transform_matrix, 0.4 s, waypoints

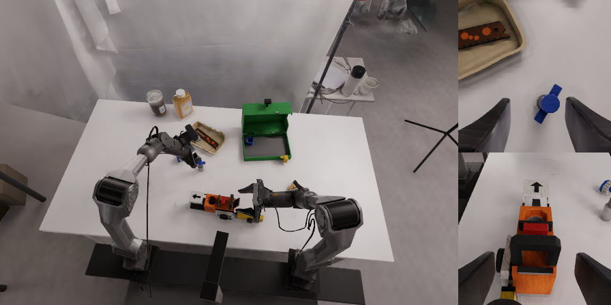R 198 -60 118, 8 89 -45, 100 -8 1, 69. L 385 137 125, 29 -44 -85, -81 -58 2, 44. Camera -150 -30 1059, 51 2 -86, 6 -100 1
right matrix: 0.032 0.996 0.078 0.198 0.450 -0.084 0.889 -0.060 0.892 0.007 -0.451 0.118; gripper: 0.069
left matrix: 0.502 -0.814 0.294 0.385 -0.688 -0.581 -0.435 0.137 0.525 0.016 -0.851 0.125; gripper: 0.044

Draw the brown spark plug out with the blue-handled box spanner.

right matrix: 0.034 0.996 0.078 0.198 0.450 -0.085 0.889 -0.060 0.892 0.005 -0.451 0.118
left matrix: 0.468 -0.833 0.294 0.370 -0.697 -0.553 -0.457 0.140 0.543 0.009 -0.840 0.121
